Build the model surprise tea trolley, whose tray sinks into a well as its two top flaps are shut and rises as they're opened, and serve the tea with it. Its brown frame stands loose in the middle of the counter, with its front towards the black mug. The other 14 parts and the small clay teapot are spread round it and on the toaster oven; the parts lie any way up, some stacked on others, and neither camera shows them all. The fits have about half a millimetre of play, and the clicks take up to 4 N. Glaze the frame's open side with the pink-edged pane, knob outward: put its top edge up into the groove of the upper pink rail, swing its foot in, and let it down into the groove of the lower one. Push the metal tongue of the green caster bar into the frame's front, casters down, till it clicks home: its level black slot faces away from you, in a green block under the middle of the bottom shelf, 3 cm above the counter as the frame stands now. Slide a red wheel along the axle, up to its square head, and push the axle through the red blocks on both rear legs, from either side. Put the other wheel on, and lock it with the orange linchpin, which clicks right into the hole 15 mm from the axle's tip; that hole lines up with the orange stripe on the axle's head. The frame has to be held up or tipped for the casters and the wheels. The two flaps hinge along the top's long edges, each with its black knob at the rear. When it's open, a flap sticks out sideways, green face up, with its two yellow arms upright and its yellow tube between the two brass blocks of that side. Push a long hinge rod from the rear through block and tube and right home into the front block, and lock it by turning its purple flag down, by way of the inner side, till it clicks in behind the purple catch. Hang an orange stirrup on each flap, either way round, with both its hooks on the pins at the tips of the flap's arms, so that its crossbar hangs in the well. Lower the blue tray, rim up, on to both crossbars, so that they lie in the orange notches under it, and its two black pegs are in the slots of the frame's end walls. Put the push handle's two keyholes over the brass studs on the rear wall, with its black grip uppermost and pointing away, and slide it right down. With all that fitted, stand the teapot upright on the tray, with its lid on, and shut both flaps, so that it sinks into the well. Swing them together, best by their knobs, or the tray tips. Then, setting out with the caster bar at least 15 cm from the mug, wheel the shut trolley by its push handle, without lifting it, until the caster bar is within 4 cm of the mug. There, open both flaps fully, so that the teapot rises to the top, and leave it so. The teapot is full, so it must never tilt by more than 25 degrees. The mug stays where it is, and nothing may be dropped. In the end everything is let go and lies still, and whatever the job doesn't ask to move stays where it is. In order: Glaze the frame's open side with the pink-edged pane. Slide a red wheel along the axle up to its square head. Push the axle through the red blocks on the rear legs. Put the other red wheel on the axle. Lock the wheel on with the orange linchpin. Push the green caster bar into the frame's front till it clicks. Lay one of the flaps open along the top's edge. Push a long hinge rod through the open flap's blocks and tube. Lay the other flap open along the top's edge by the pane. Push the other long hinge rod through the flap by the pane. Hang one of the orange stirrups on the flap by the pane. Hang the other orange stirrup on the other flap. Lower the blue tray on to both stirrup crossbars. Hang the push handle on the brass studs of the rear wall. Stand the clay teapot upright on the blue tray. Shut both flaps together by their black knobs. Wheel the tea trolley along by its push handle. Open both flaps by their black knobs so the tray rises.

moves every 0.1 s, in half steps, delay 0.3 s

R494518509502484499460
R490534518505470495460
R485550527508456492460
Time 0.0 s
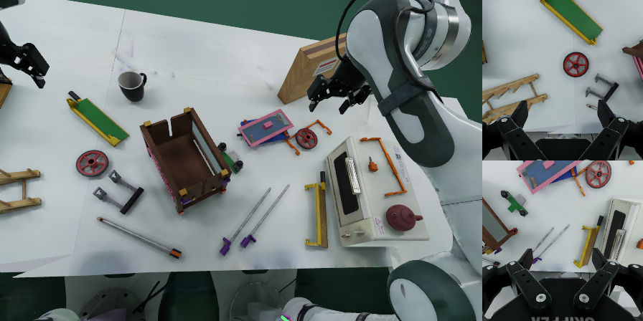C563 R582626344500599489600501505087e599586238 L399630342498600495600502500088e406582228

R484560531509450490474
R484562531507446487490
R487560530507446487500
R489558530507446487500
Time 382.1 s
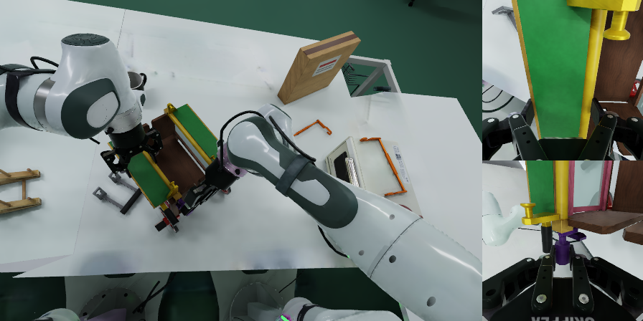C563 R494667283444565449550576542021e590582221 L463666310514596476577505563072e412580216

R494500507498504510490 L506498493
R494500507498504510490 L506498493
R494500507498504510490 L506498493
R494500507498504510490 L506498493
R494500507498504510490 L506498493
R494500507498504510490 L506498493
R494500507498504510490 L506498493
R494500507498504510490 L506498493
R494498507498504510514 L506498493500500500514
R495498505498504510513 L506498493500500500513
R522470530498504510513 L502472500500500500513
R552444549498504508508 L497446514502500500508
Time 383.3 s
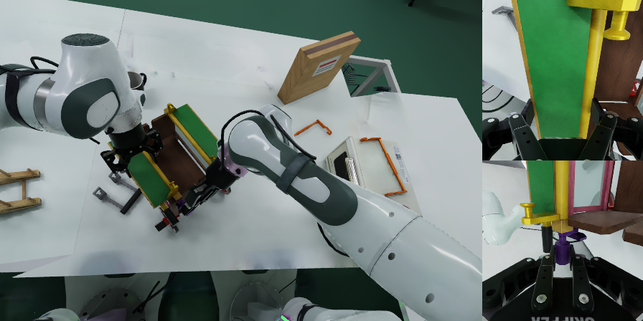C563 R494667283444564448549577541022e590582221 L463666310514596476577505563072e412580216

R584422547499502496500 L490426535
R602410537501500486500 L484418550504496501500
R610428520503500478500 L483444554504494501500
R604444502502502474500 L486472552504492501500
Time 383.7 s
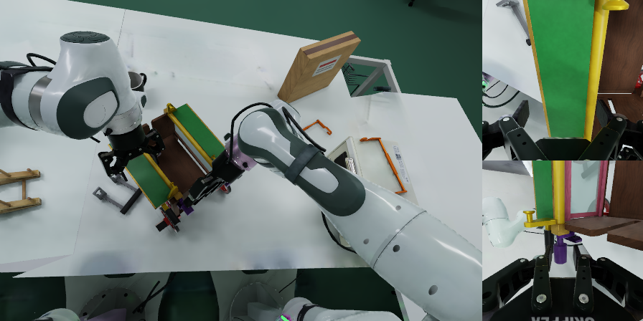C563 R498663289439562450547579540035e591582222 L464661307514595473579506561085e411579214

R598460493502502474500 L488498549503492503500
R570476482499502477500 L489508545501494502500
R572482484499502477500 L491510545501494502500
R577486486500504475500 L491510545501494502500
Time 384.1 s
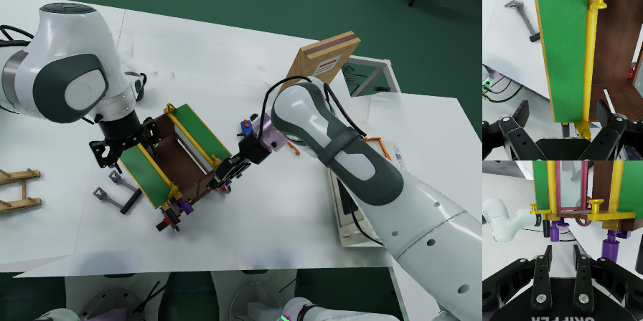C563 R515653298442567454553574541035e594582220 L463651307514596474579504561085e411579214

R591484491500504473500 L492510541501494502500
R571484486499504479500 L496510534501496502500
R573482488501504480500 L499506522
R579484488501504478500 L499502512
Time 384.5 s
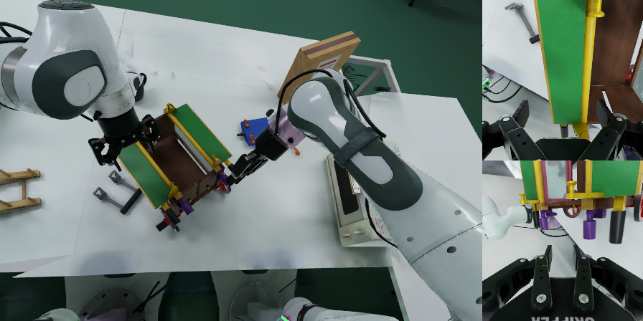C563 R526651300447572456559569542035e595581218 L462652310515595474578505562085e411580216

R591484491502504474500
R571484486499504479500
R573484488499506479500
R578486490501506478500 L499500496
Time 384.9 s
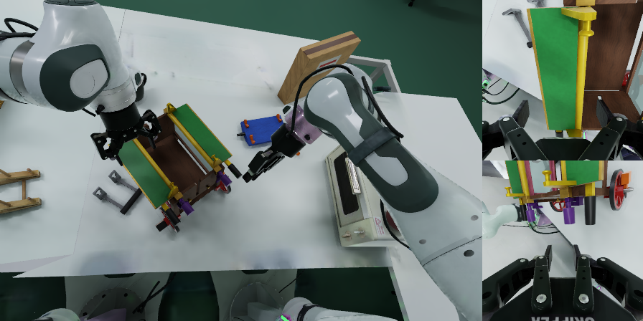C563 R537650303451577459565563542035e596581216 L462653313515595474578505563085e412580219

R590488495502506476500 L501500494
R569486488501504480500 L501500494
R571486488501504480500 L502500492
R577488489501504478500 L502502492
